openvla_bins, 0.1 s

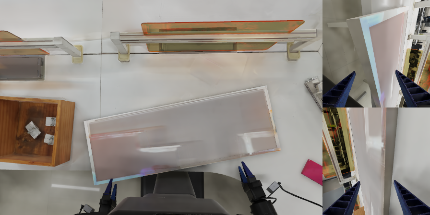R 373 271 916, -16 -81 56, 14 54 83, 71. L -234 369 962, 3 -80 60, -3 -60 -80, 85. Camera 1011, -4 -6 -100

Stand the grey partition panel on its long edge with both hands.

128 128 128 128 128 128 178 128 128 132 128 128 128 213
